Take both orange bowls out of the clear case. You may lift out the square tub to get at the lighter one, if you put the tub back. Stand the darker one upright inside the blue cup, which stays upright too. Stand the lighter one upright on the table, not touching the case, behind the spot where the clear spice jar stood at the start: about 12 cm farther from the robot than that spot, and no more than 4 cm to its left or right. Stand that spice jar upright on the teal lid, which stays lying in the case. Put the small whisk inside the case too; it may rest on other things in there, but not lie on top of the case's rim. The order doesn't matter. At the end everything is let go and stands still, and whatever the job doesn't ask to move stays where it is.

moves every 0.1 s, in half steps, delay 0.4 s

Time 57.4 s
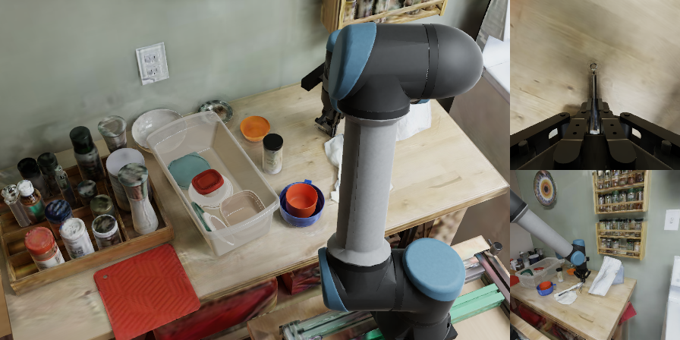C551 R550797521500600500569500572005

hold
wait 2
R507498507
R515494516
R515494516
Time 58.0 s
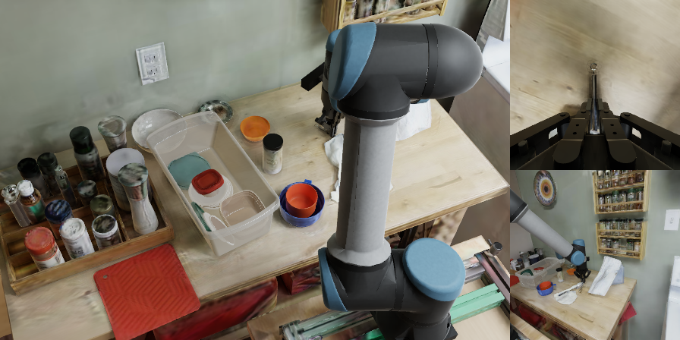C551 R550797521500600500569500572005

R516486518
R517476516
R515464516
R513456513
R507448511
R505444507
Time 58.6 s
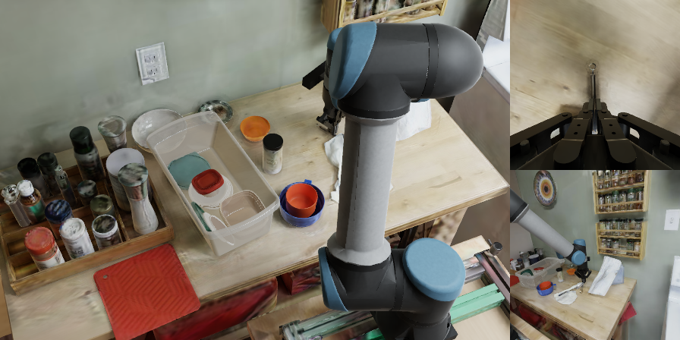C551 R551796522500600500569500572001

R503442506
R502444504
R502444504
R502444504
